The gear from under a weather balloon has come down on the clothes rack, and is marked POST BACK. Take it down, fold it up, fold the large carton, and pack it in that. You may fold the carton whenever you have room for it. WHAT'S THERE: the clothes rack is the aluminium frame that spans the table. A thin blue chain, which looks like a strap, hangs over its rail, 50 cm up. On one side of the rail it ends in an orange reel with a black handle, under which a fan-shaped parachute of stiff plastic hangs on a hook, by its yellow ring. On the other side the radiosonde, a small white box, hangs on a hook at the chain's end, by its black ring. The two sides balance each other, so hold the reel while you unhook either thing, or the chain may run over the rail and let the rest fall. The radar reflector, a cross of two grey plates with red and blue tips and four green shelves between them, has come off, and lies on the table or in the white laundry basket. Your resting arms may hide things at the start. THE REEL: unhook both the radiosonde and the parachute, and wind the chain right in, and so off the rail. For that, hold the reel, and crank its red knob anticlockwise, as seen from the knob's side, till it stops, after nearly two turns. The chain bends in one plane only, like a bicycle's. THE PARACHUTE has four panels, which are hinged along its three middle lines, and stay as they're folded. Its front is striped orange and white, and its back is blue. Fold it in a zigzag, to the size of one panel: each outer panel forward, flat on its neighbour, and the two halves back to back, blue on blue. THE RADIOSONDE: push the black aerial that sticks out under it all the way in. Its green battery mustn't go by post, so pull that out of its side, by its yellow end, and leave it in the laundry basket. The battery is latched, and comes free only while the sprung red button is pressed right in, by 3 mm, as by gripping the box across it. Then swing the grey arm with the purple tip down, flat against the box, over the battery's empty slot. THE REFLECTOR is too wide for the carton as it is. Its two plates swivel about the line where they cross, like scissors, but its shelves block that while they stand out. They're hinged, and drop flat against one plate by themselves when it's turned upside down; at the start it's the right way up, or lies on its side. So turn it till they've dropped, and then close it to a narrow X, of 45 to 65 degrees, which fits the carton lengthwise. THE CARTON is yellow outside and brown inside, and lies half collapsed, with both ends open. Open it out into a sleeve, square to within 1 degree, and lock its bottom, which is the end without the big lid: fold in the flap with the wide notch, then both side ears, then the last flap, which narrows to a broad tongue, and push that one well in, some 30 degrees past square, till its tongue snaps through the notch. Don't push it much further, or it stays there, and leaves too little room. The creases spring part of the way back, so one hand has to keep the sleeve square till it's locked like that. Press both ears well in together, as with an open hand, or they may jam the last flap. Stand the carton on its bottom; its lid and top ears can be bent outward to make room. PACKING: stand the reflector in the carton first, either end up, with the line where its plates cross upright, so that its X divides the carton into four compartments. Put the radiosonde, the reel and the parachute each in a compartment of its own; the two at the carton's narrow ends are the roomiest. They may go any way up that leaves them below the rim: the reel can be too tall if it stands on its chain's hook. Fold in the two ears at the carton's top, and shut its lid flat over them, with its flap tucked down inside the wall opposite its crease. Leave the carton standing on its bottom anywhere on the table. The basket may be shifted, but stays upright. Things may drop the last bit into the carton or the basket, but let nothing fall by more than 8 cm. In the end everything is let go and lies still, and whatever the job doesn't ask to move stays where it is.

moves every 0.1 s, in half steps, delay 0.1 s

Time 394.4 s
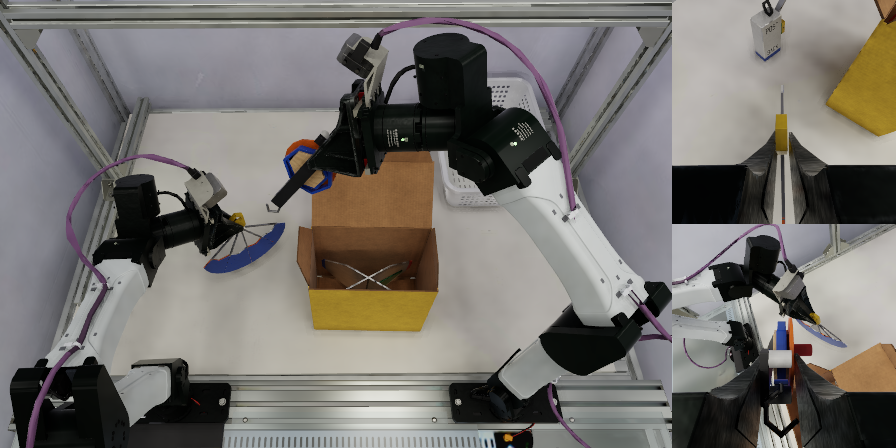C559 R492621352406526520528532590024 L456690368577537553557499418008

R484574505495490488490
R486580506489494486490
R488578505488496485490
R490578506485496485490
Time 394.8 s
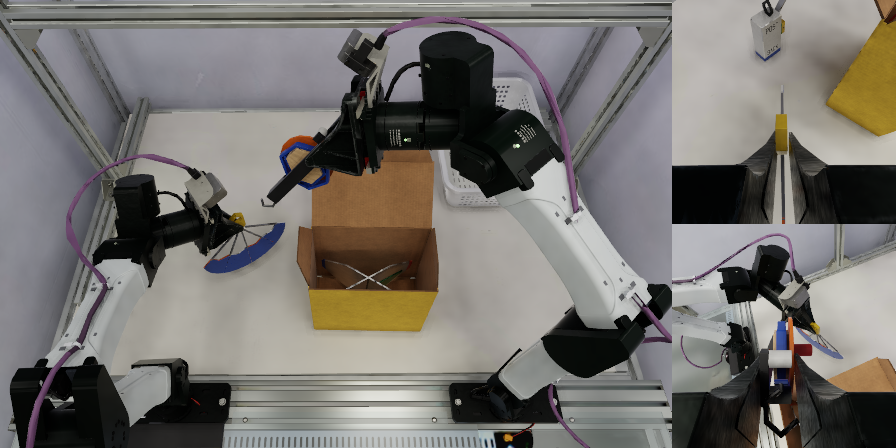C559 R491620351404523518524528593024 L456690368577537553557499418008

R490578506485498485490
R490578506485498485490
R490578506485498485490
R490578506486498484490
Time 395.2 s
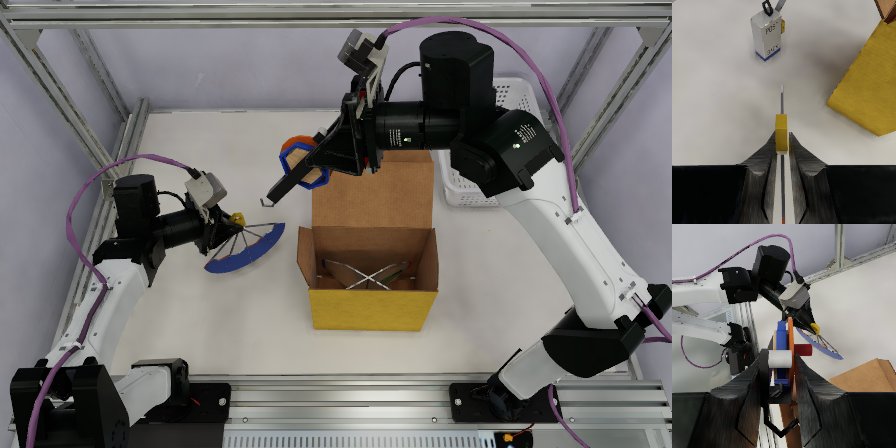C559 R491619351404523517523527593024 L456690368577537553557499418008

R490580506486498484490
R490580506486498484490
R490580506485498485490
R490580506485498485490
R490580506485498485490
R491578504485498485490
R491578504485498485490
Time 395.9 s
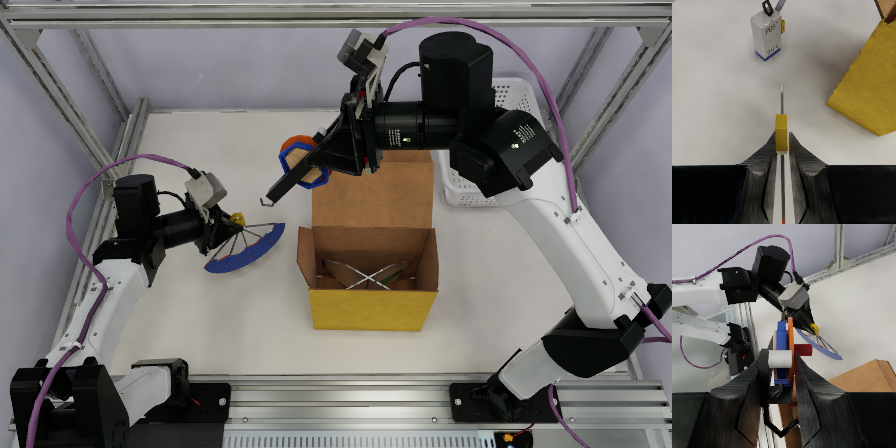C559 R491620351404522517523527593024 L456690368577537553557499418008

R491574504485498485490
R494562503487498486490
R495552502490498488490
R495552502490498488490
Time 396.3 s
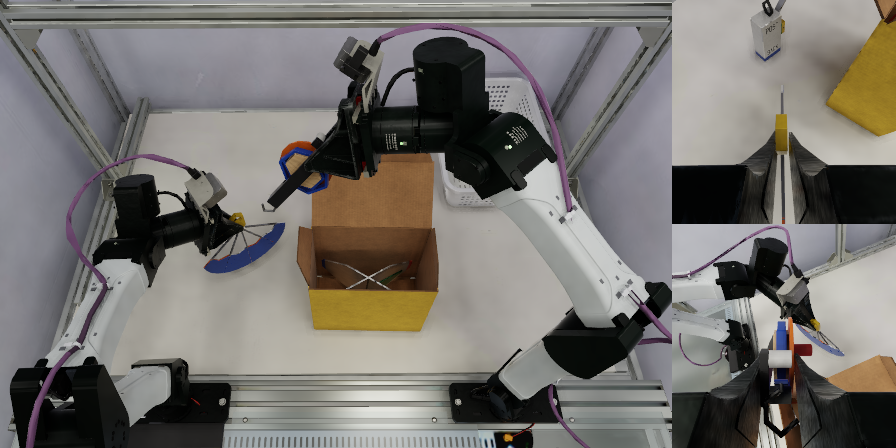C559 R491623352405525517524529593024 L456690368577537553557499418008

R495552502490498488490
R495552502488498489490
R495552502488498489490
R495550502488498489490
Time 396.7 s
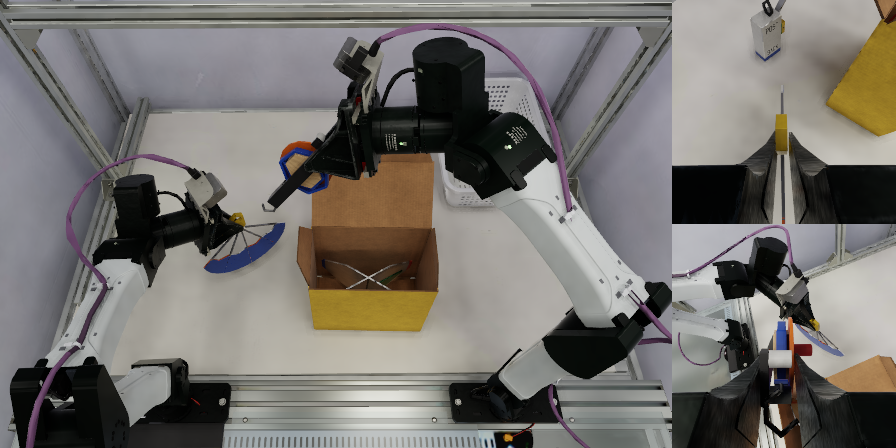C559 R491623352405525517524528593024 L456690368577537553557499418008

R495548502489498490490
R495546502489498490490
R511550492498490481490
R527552482509482473490
R539558477517474466490
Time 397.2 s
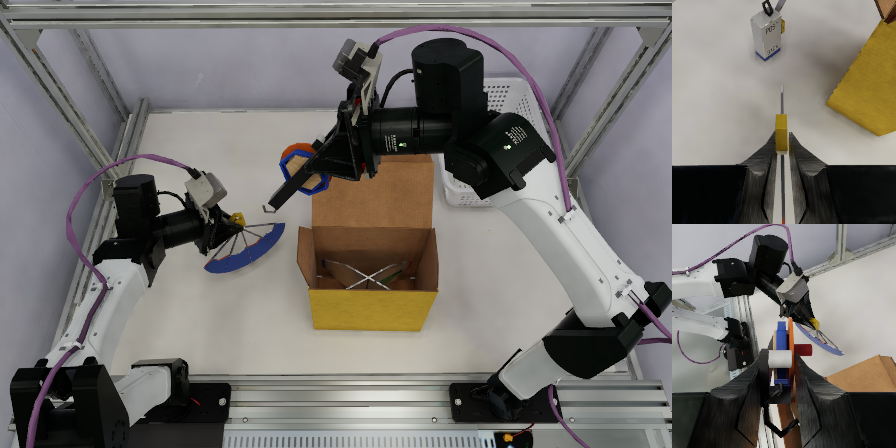C559 R491624351405526515522526594024 L456690368577537553557499418008

R541556474521468464490
R533572479519464463490
R524592483514460460490
R515608485509458462490
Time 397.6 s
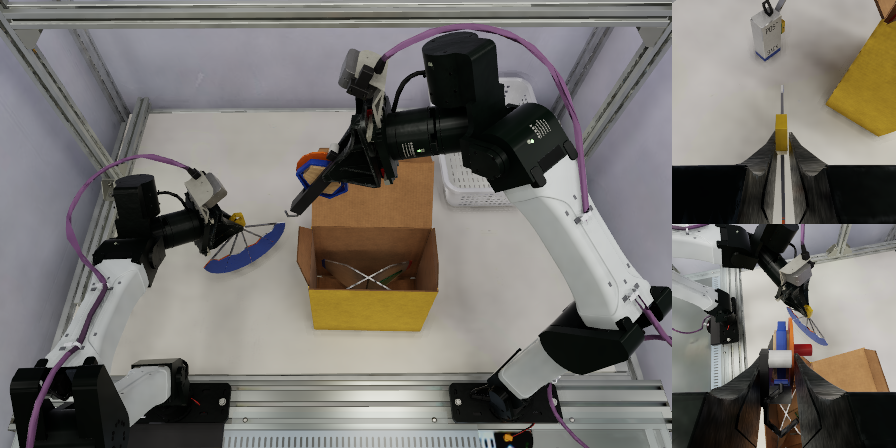C559 R497624348406534509512508599024 L456690368577537553557499418008

R509608487507456465490
R506602485505456473490
R504592484501460480490
R503572486498470486490
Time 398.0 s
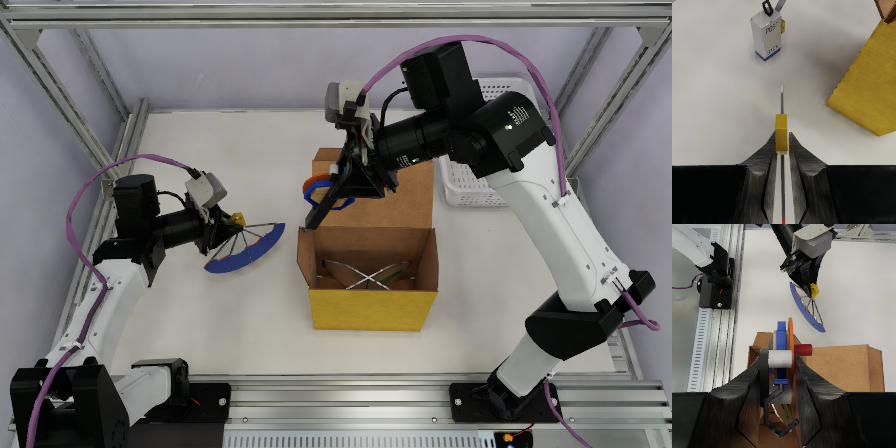C559 R498634347411545496495498600024 L456690368577537553557499418008

R501570485493476487490
R500574487489480487490
R499580488484484487490
R499572488484486487490
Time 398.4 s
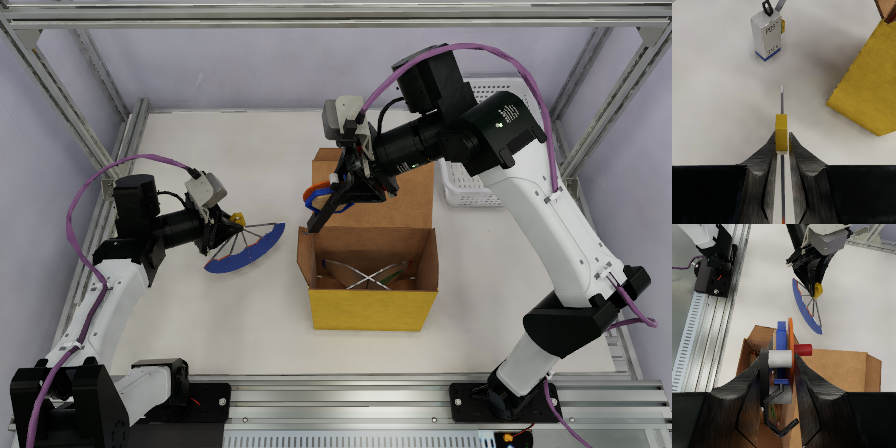C559 R498638347412547490485492598024 L456690368577537553557499418008

R501562489483490489490
R501552489486492493490
R501556489484494492490
R501558489484494492490
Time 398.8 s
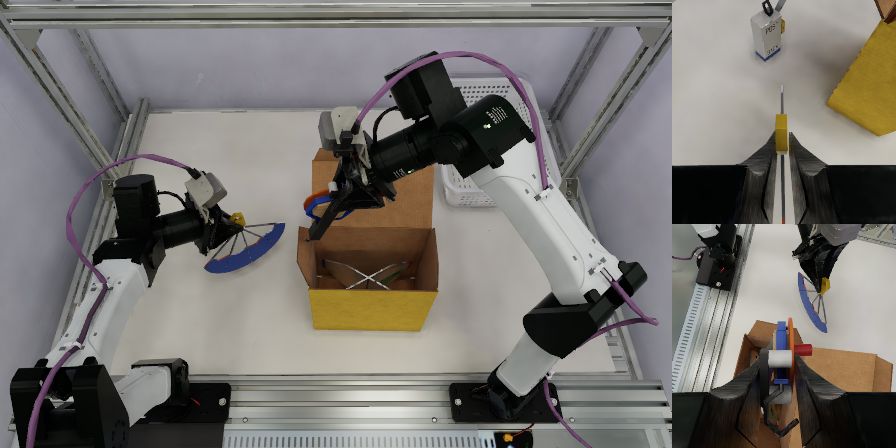C559 R497643347414549487481493598024 L456690368577537553557499418008

R502544488487494495490
R505532487488494496490
R506526485490496497490
R507522483490496497490
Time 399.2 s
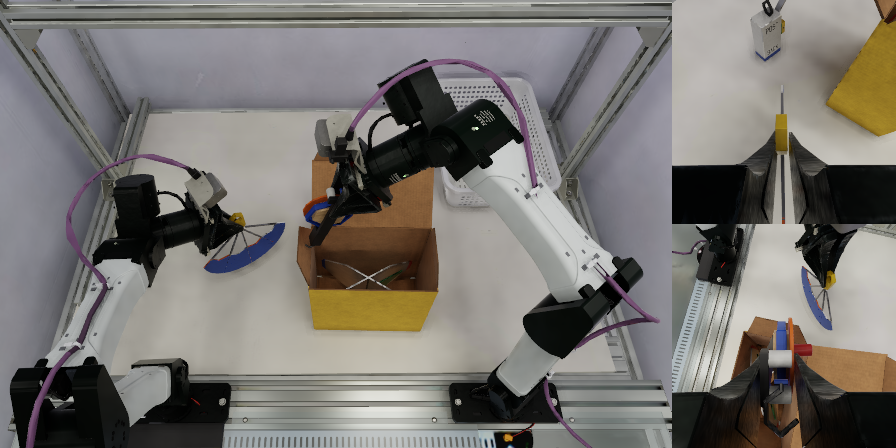C559 R497647347415550486480495598024 L456690368577537553557499418008

R507522483488496496490
R507522483488496496490
R506524485487496495490
R506524485487496495490
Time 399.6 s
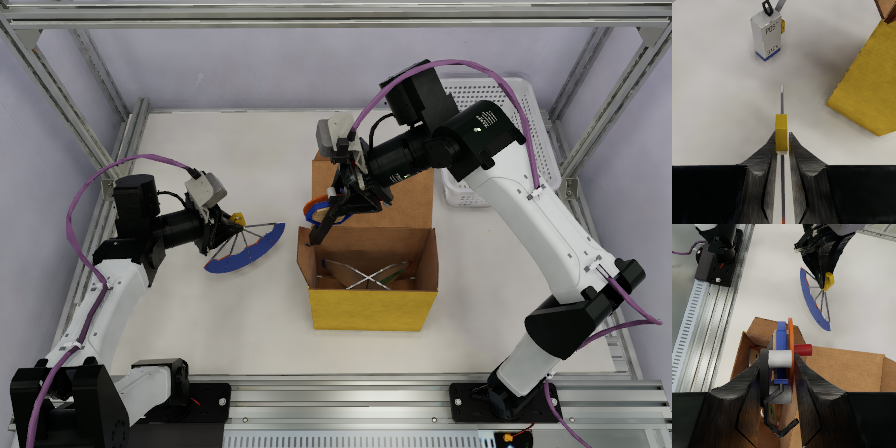C559 R497647347414550486480494598024 L456690368577537553557499418008

R506524485487496495490
R506524485487496495490
R506524485487496495490
R506524485487496495490
R505522487489498494490
R504514488493498496490
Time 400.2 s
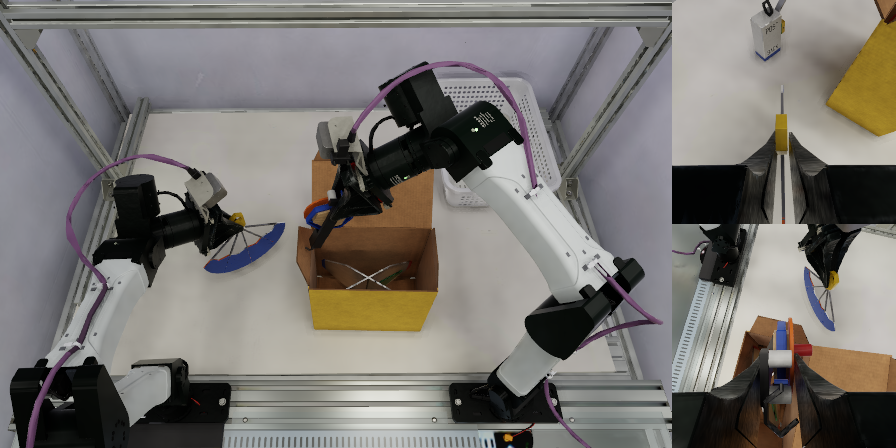C559 R497648347415550484479497598024 L456690368577537553557499418008

R503508490495498497490
R505508491
R505506491
R505506491
R505506491
R504506493
R505506491
R504506493
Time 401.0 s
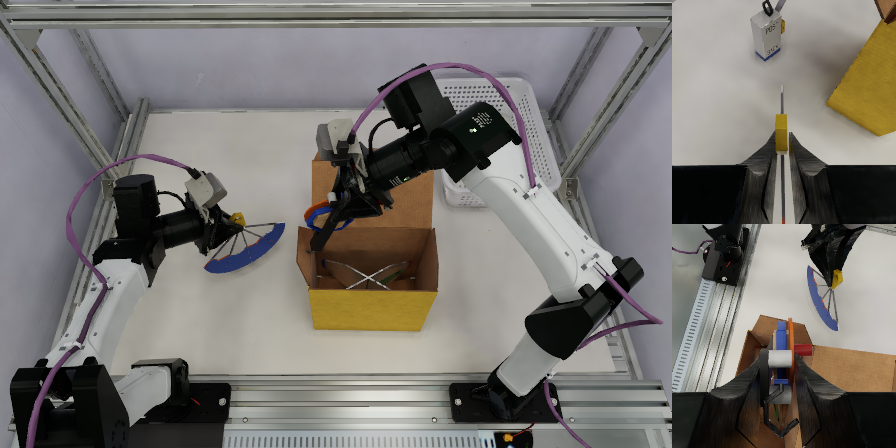C559 R497649346415550483479498598024 L456690368576537553557499418008

R504506493
R503506495
R503506495
R505506496
R505524487
R505540478
R505552473
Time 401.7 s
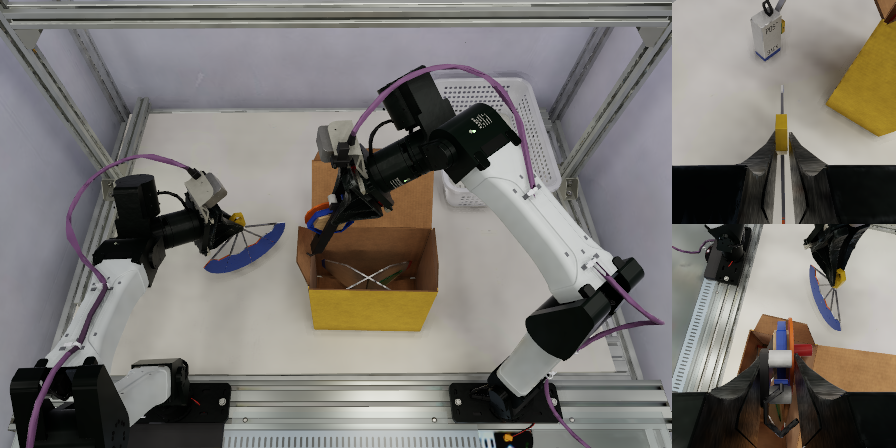C559 R498651345416550481478500598024 L456690368576537553557499418008

R499546479
R492542489504502505490
R487546495505502503490
R485550503
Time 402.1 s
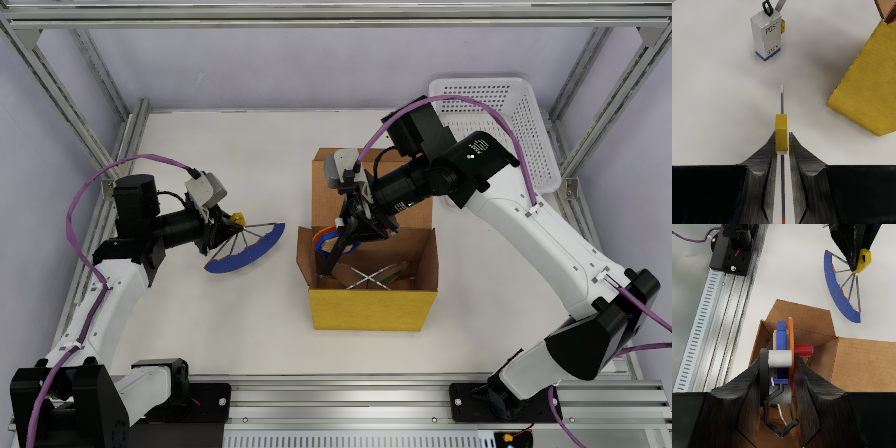C559 R500660341416551480478502598024 L456690368576537553557499418008

R486554506
R487554507
R488554505506502501490
R488550505508502497490
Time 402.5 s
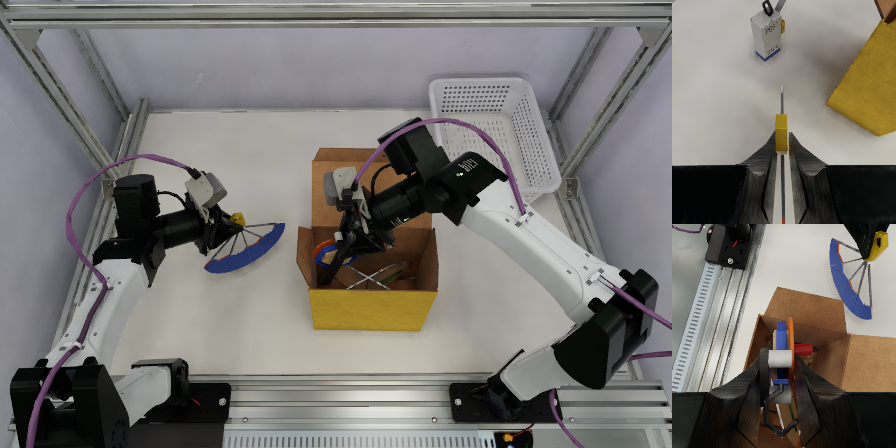C559 R500669341417551480478503598024 L456690368576537553557499418008

R487552503510502494490
R487554503510502489490
R488560501510504485490
R490560502511504483490
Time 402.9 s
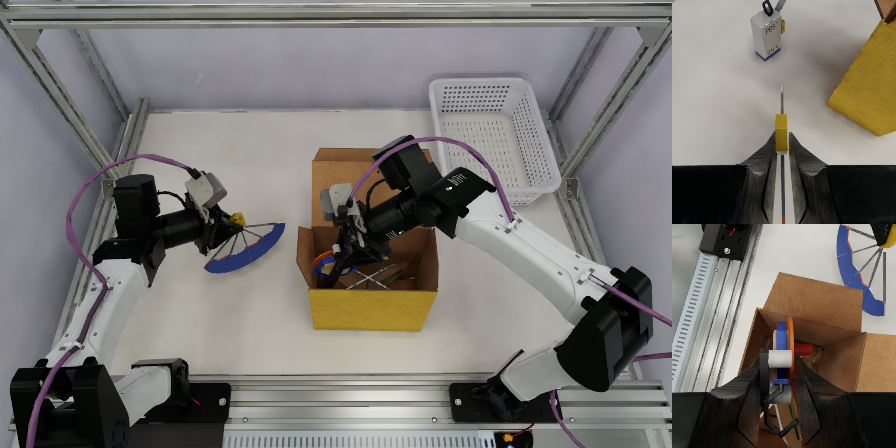C559 R499678340418553479477503597024 L456690368576537553557499418008

R492564503512504481490
R493566505509504482490
R494564508508506484490
R494552511506506488490
